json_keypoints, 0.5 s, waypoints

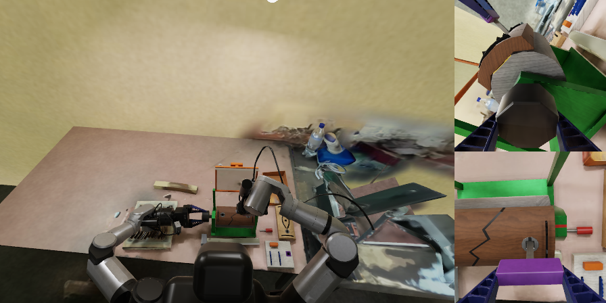R 365 -138 220, 33 2 -94, -1 -100 -2, 60. L 405 72 105, 0 -100 1, -45 -1 -89, 54. Camera -91 -22 1077, 70 -1 -71, 2 -100 3
{"right": {"points": [325.1, -140.4, 332.8, 364.9, -98.1, 220.5, 364.4, -177.8, 218.6]}, "left": {"points": [404.3, 191.7, 104.3, 388.0, 71.4, 72.0, 421.2, 72.0, 138.5]}}

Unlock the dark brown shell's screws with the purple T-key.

{"right": {"points": [324.4, -139.4, 331.5, 355.0, -107.4, 215.5, 373.7, -167.9, 221.2]}, "left": {"points": [404.4, 191.7, 104.3, 393.5, 71.6, 83.0, 415.7, 71.9, 127.5]}}
